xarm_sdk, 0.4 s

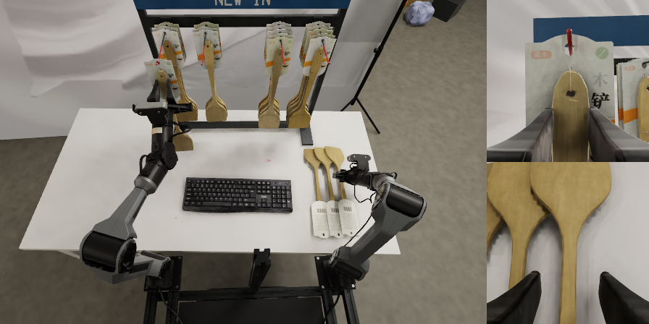R 371 -398 45, 55 16 -82, 3 -99 -17, 44. L 432 252 476, 94 5 33, 5 -100 -1, 27. Camera -146 24 1016, 51 0 -86, 0 -100 0
right.set_servo_cartesian([370.7, -398.4, 44.8, -168.4, -33.0, -4.8])
right.set_gripper_position(378)
left.set_servo_cartesian([432.4, 252.2, 476.3, -1.2, -70.8, -175.8])
left.set_gripper_position(229)

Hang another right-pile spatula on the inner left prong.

right.set_servo_cartesian([370.7, -392.3, 30.5, -166.8, -32.4, -5.1])
right.set_gripper_position(370)
left.set_servo_cartesian([438.1, 251.7, 478.3, -1.4, -70.7, -175.1])
left.set_gripper_position(0)
